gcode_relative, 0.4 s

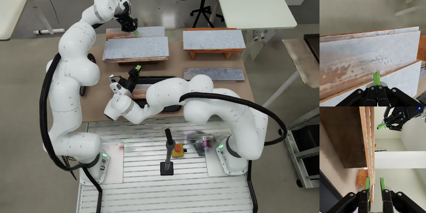R 457 116 142, 88 -47 0, 0 0 100, 24. L 727 125 168, -1 -50 -86, -1 -86 50, 0. Camera -229 18 1069, 42 -1 -91, -6 -100 -2

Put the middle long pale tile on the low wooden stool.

T1 G91 G1 X1.3 Y11.4 Z-0.9 A0.0 B0.0 C0.0 S23.6
T2 G91 G1 X0.0 Y0.0 Z0.0 A0.0 B0.0 C0.0 S0.0
